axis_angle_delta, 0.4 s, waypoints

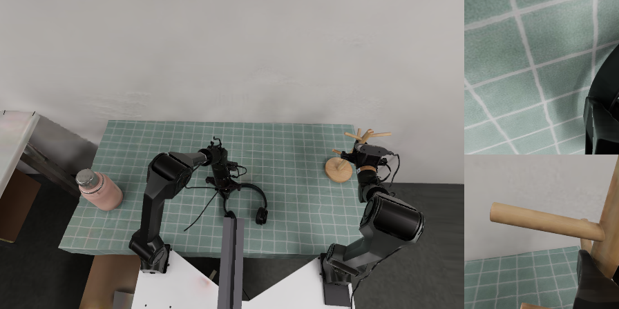R 388 -399 238, 96 -13 -26, -14 -99 0, 20. L 247 75 32, -31 -15 -94, -28 -93 24, 10. Camera -130 31 1024, 50 3 -87, 6 -100 0

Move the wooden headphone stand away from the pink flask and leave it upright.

right position: 0.0 0.0 -0.2; rotation: 0.64 0.75 0.18 0.3; gripper: 5.0
left position: 0.0 0.0 0.0; rotation: 0.24 0.53 0.81 0.1; gripper: 4.0
